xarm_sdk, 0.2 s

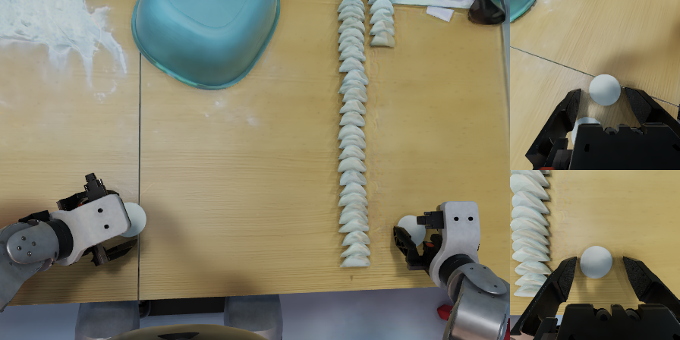R 141 -359 19, 49 -1 -87, -1 -100 0, 65. L 167 77 18, 23 -58 -78, -93 -36 0, 64. Camera 147 -3 703, 13 -15 -98, -3 -99 15
right.set_servo_cartesian([140.5, -359.3, 19.2, 179.8, -29.4, -0.2])
right.set_gripper_position(676)
left.set_servo_cartesian([166.6, 77.5, 17.7, 180.0, -38.4, -68.7])
left.set_gripper_position(667)

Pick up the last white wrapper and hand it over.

right.set_servo_cartesian([134.4, -357.9, 14.6, 180.3, -29.3, -0.5])
right.set_gripper_position(681)
left.set_servo_cartesian([165.8, 78.0, 22.3, 179.3, -38.4, -68.3])
left.set_gripper_position(681)
